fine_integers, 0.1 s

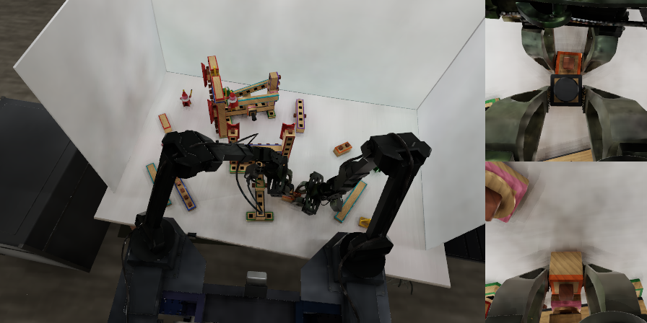R 227 -138 16, 11 49 -86, -97 26 2, 31. L 237 -105 69, -8 -44 -89, -99 17 1, 31. Camera -197 31 996, 50 3 -87, 7 -100 1
22726,-13850,1598,-16393,21437,4712,3114,23672,-10464,6905,17724,-21020,4125,3090

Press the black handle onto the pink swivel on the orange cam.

22092,-13972,1603,-16432,21545,4746,0,22220,-9125,4192,17673,-21331,3166,0
